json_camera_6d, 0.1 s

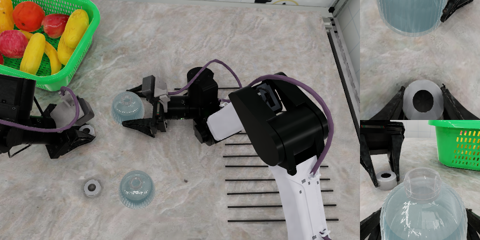R -120 -29 768, -100 0 7, 3 -90 44, 79. L -217 29 743, 59 7 81, 48 77 -42, 33. Camera 708, 9 -45 -89
{"right": {"position": [-0.120, -0.029, 0.768], "rotation": [-0.064, -0.438, -0.897, 0.027, -0.899, 0.438], "gripper": 0.079}, "left": {"position": [-0.217, 0.029, 0.743], "rotation": [0.650, -0.636, -0.416, 0.484, 0.769, -0.418], "gripper": 0.033}}

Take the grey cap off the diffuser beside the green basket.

{"right": {"position": [-0.120, -0.021, 0.771], "rotation": [-0.074, -0.472, -0.878, 0.006, -0.881, 0.473], "gripper": 0.039}, "left": {"position": [-0.221, 0.019, 0.748], "rotation": [0.655, -0.609, -0.448, 0.487, 0.793, -0.365], "gripper": 0.000}}
